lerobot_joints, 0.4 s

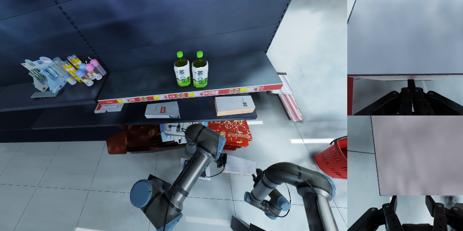R joints -94 -201 -96 71 120 -96, 445 -333 180, 63 48 -62, 68 4 73, 61. L joints -106 -177 -102 17 64 65, 410 -77 195, -1 -48 -88, -99 -10 6, 0. Camera 121 39 1493, 42 35 -84, 38 -90 -19
{"right_j1.pos": -93.6, "right_j2.pos": -201.4, "right_j3.pos": -96.5, "right_j4.pos": 71.1, "right_j5.pos": 119.5, "right_j6.pos": -95.9, "right_grip.pos": 70, "left_j1.pos": -106.4, "left_j2.pos": -176.9, "left_j3.pos": -101.6, "left_j4.pos": 17.1, "left_j5.pos": 63.9, "left_j6.pos": 64.8, "left_grip.pos": 0}

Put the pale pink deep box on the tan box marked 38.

{"right_j1.pos": -88.8, "right_j2.pos": -194.7, "right_j3.pos": -106.0, "right_j4.pos": 75.5, "right_j5.pos": 117.0, "right_j6.pos": -92.1, "right_grip.pos": 69, "left_j1.pos": -102.4, "left_j2.pos": -171.2, "left_j3.pos": -110.5, "left_j4.pos": 23.0, "left_j5.pos": 61.1, "left_j6.pos": 69.4, "left_grip.pos": 0}
